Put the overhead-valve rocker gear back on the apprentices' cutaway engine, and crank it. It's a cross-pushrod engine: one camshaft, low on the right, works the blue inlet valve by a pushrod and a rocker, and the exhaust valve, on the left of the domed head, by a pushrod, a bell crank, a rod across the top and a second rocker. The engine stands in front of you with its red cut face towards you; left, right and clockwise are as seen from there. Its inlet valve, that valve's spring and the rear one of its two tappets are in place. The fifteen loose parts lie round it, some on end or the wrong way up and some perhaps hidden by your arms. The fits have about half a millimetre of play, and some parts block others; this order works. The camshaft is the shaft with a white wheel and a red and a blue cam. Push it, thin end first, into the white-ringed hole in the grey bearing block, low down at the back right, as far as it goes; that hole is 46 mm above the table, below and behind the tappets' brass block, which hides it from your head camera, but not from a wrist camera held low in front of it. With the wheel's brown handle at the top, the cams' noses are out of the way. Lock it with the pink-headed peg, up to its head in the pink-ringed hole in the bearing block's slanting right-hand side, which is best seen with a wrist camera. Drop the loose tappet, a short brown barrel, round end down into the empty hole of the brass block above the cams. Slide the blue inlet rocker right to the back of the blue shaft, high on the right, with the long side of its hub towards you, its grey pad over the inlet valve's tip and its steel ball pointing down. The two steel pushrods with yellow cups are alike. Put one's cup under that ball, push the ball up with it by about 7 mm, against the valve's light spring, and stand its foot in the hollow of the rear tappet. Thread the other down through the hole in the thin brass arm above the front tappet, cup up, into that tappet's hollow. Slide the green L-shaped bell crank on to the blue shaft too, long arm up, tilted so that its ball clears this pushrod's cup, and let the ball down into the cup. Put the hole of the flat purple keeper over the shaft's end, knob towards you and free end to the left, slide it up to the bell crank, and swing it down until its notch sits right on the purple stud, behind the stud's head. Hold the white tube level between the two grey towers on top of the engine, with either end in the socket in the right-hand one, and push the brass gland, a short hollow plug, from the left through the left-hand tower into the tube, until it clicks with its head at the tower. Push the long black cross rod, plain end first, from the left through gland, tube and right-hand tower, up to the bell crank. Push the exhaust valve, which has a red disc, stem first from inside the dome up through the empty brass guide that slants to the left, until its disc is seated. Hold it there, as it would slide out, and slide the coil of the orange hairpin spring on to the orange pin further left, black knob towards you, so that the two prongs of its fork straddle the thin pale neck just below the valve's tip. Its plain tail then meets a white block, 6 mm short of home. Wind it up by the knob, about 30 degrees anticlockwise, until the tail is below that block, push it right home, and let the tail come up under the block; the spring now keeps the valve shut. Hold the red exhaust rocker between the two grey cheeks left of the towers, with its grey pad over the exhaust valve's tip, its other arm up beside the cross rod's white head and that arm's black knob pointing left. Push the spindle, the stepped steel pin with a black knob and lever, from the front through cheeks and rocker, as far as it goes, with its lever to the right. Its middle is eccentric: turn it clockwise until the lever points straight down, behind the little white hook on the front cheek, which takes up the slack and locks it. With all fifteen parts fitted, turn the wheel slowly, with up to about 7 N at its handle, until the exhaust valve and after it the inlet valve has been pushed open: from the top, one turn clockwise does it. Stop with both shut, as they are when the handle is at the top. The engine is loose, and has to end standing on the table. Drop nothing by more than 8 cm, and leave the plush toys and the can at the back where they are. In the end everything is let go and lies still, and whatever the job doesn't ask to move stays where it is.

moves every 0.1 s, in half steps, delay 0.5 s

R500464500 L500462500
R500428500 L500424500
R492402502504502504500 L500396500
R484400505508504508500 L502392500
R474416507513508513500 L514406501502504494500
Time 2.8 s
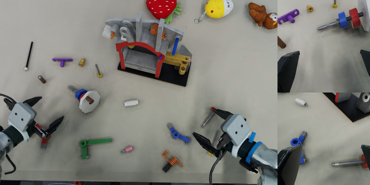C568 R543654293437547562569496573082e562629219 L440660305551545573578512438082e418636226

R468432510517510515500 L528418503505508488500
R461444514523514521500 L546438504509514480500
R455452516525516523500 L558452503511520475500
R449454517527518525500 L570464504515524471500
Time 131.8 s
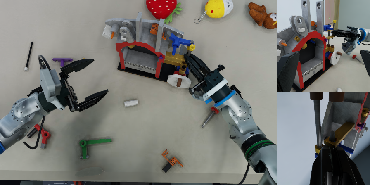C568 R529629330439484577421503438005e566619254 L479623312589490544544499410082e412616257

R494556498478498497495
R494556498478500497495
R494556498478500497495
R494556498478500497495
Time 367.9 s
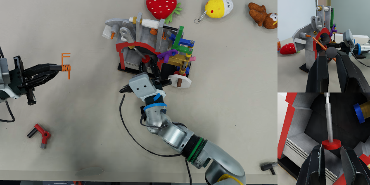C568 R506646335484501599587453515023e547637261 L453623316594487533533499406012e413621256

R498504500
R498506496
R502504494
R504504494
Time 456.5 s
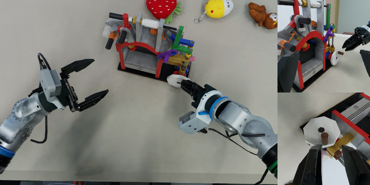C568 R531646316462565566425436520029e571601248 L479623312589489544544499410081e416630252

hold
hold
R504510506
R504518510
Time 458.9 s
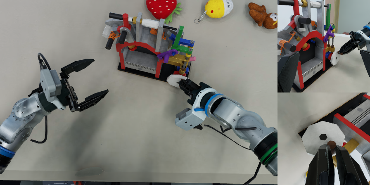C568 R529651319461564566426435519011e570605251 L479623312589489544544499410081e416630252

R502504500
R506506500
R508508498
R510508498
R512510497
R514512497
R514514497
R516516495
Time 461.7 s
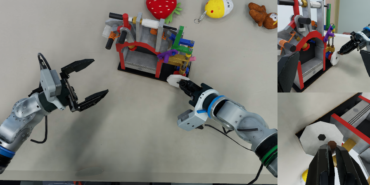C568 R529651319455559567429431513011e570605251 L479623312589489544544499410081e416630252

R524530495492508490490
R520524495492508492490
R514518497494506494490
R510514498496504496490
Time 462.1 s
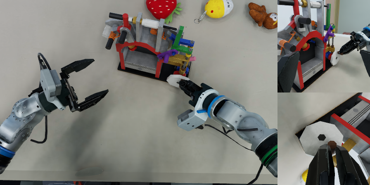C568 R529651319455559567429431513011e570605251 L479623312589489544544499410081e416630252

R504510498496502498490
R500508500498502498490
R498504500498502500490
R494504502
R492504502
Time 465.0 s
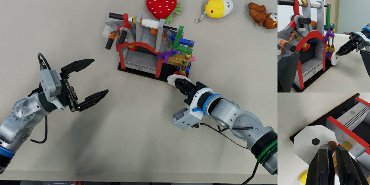C568 R527651320454559567429431513011e570606252 L479623312589489544544499410081e416630252

R516504495
R514504497
R514504497
R514506495
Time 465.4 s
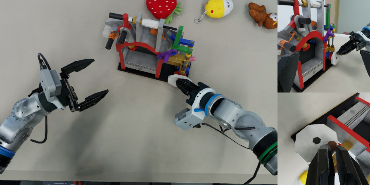C568 R527650320454559567429431512011e570606252 L479623312589489544544499410081e416630252

R516508495
R516508495
R514508497
R514510497
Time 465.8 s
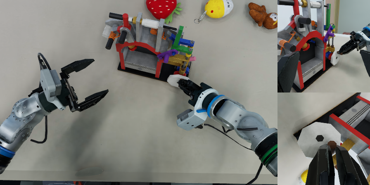C568 R529650319454559567429431512011e570605251 L479623312589489544544499410081e416630252

R514510497
R514512495
R516512495
R516512495
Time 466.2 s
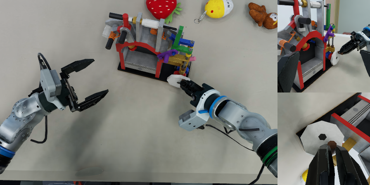C568 R530651319454558567429430512011e570605251 L479623312589489544544499410081e416630252

R514512497
R506506498
hold
R498496500
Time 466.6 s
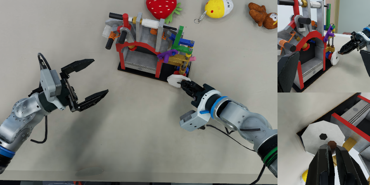C568 R530651319453558567430430512011e570605250 L479623312589489544544499410081e416630252

R496496500
R496496500
R498496502
R498496502
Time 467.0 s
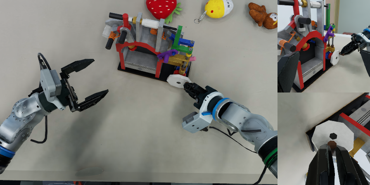C568 R533653318456561566428432514011e570605250 L479623312589489544544499410081e416630252

R498496502
R498496500
hold
hold
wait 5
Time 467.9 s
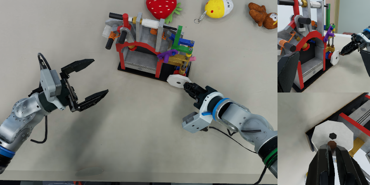C568 R533653318456560567428432514011e570605250 L479623312589489544544499410081e416630252

R502502500
R504504500
R504508500
R504510498
R504512498
R504514498
R504516498
R504516498
R504518498
R502518498
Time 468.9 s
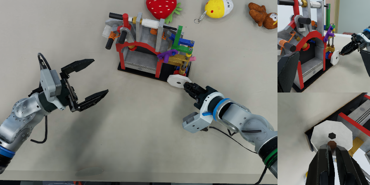C568 R533653318455559567429431513011e570605250 L479623312589489544544499410081e416630252

R502520498
R500522498
R498522498
R496520500
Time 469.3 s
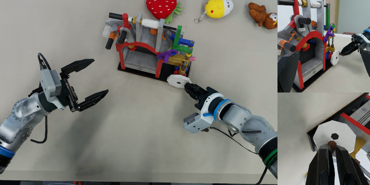C568 R533654318455559567429431513011e570606250 L479623312589489544544499410081e416630252

R494520500
R494520500
R492516500
R492516500
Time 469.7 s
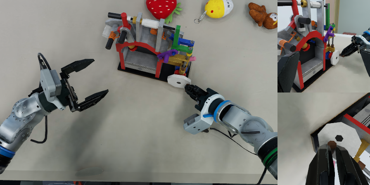C568 R534656318455559567428431513011e570607250 L479623312589489544544499410081e416630252

R492514500
R492510500
R494506500
R494506498
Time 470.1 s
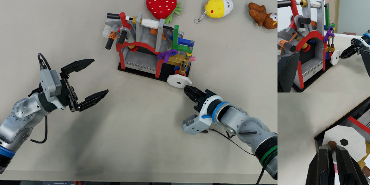C568 R534659318456560567428432513011e570608251 L479623312589489544544499410081e416630252

R494506498
R494506500
R496504500
hold
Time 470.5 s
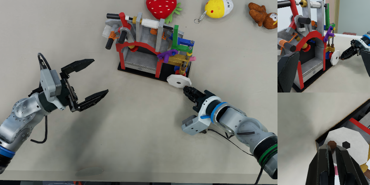C568 R534660318456560567428432514011e570609251 L479623312589489544544499410081e416630252

hold
hold
R496504500
R492508500
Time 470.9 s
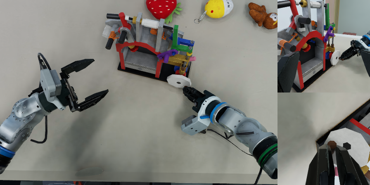C568 R533660318456560567428432514011e570609251 L479623312589489544544499410081e416630252

R492510502
R492510504
R492510504
R492508504
R492506504
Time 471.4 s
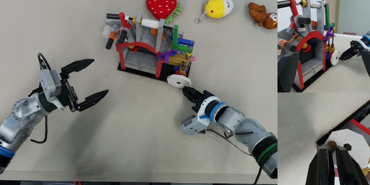C568 R533661318456560567428432514011e569610252 L479623312589489544544499410081e416630252

R492504504
R490502504
R490502504
R490500504
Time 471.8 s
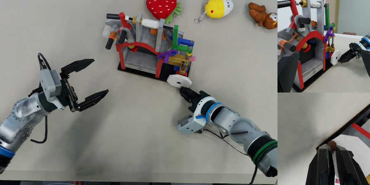C568 R531663319456560567428432514011e569611253 L479623312589489544544499410081e416630252

R488500505
R490498504
R488496505
R488496505
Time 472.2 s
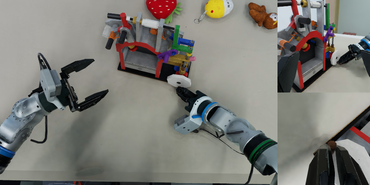C568 R529664320456560567429431514010e568613254 L479623312589489544544499410081e416630252

R488494505
R488492505
R486490505
R484488505
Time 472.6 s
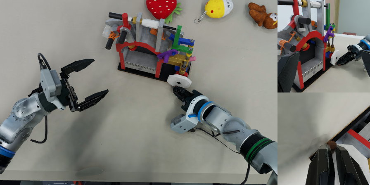C568 R526664320456560567428432514010e568613255 L479623312589489544544499410081e416630252

R484484505
R484482505
R484480507
R490484504
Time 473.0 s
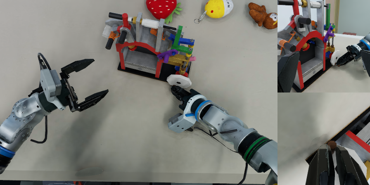C568 R525664321457561567428433515010e567614255 L479623312589489544544499410081e416630252

R494488504
R496490502
R498492502
R498490502
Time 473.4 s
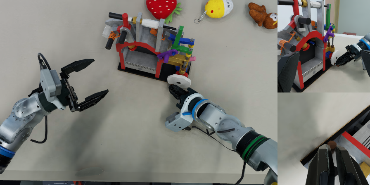C568 R523662321457561567428433515010e567614256 L479623312589489544544499410081e416630252

R498492502
R498492502
R500494502
R500496502
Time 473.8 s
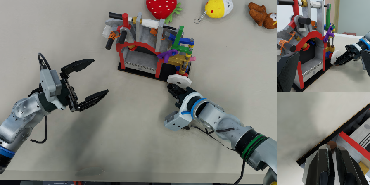C568 R523662321457561567428433515010e567614256 L479623312589489544544499410081e416630252

hold
hold
hold
R500494502
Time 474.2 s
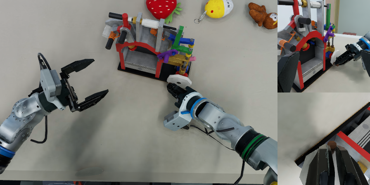C568 R522661321456560567428432514010e567613256 L479623312589489544544499410081e416630252

R498490502
R496486502
R496484502
R500484502
R500484502
R502486502
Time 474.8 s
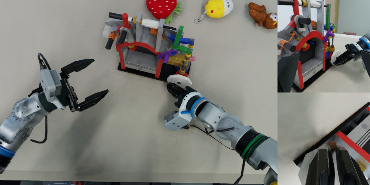C568 R522660321456560566428432514010e567613256 L479623312589489544544499410081e416630252

R504486502
R504486502
R506486502
R508486500
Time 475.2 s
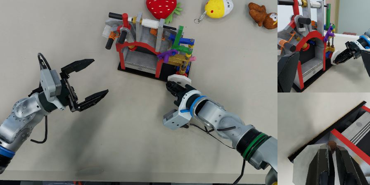C568 R521657322456560567428432514010e567612256 L479623312589489544544499410081e416630252

R510486500
R510488500
R512490499
R512490499
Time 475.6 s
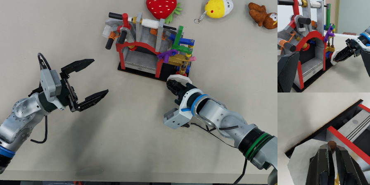C568 R521655321456560566428432514010e568610256 L479623312589489544544499410081e416630252

R514492499
R514492499
R516494499
R516494499
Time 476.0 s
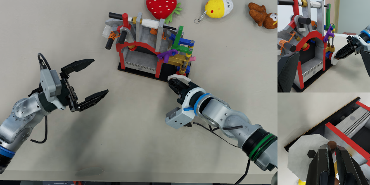C568 R522653321456560567428432514010e568609255 L479623312589489544544499410081e416630252

R518496499
R516498497
R516498497
R510500498
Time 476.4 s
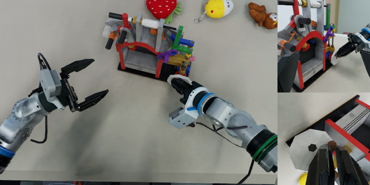C568 R524651321456560566428432513010e569607254 L479623312589489544544499410081e416630252

R506500500
hold
hold
R500500500
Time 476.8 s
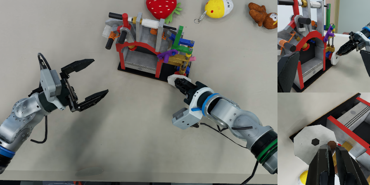C568 R527650320456560567428432514010e569606252 L479623312589489544544499410081e416630252

hold
R500500502500500500516
R502500502500500500516
R500502500498500498512
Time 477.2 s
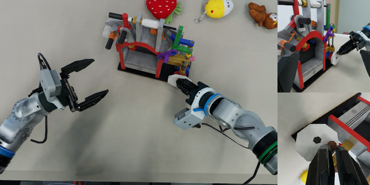C568 R527650320456560567428432514010e570606252 L479623312589489544544499410081e416630252

R500510494
R500510494
R500508494
R500508496
R509492482
R520476467
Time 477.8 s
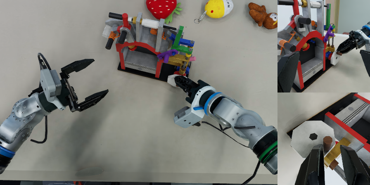C568 R527649321455559568428431512025e570606252 L479623312589489544544499410081e416630252

R524466457
R516462455
R504476470
R495490484
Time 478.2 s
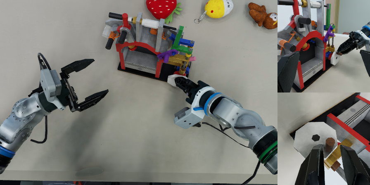C568 R528649320457560567427433514025e570604250 L479623312589489544544499410081e416630252

R492498494
hold
hold
hold
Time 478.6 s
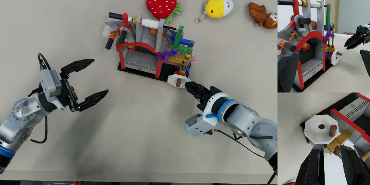C568 R533644314458561567427433515025e571599245 L479623312589489544544499410081e416630252

hold
hold
hold
hold
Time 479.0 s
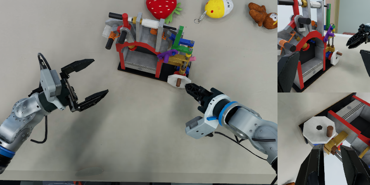C568 R533643313456560567427433514025e571598244 L479623312589489544544499410081e416630252

hold
hold
hold
hold
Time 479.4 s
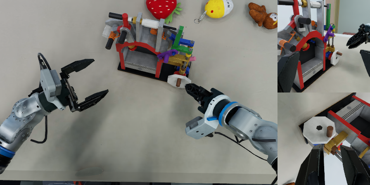C568 R533643313456560567428432514025e571598244 L479623312589489544544499410081e416630252

hold
hold
hold
hold
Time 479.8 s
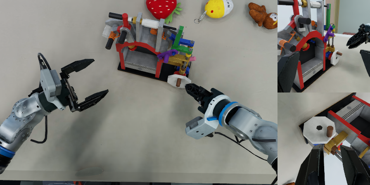C568 R533643313456560567428432514025e571598244 L479623312589489544544499410081e416630252

done
